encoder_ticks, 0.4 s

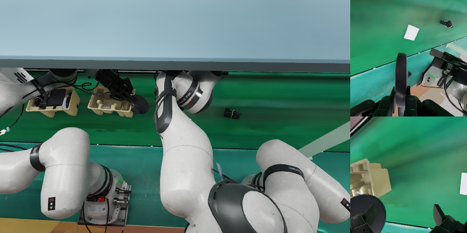R joints -45 -59 88 -143 105 114 -3, 351 86 170, 12 52 -84, -25 -81 -53, 89. L joints -82 -78 91 -140 28 104 -32, 339 223 213, -41 -70 -58, 22 -70 68, 17. Camera -106 -1 931, 46 4 -89, 4 -100 -3
1537,1373,3054,418,3238,3341,2017,89,1118,1161,3087,453,2362,3235,1686,17

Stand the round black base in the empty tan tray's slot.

1559,1336,3056,425,3123,3360,2206,89,984,1187,3110,658,2261,2991,1680,0
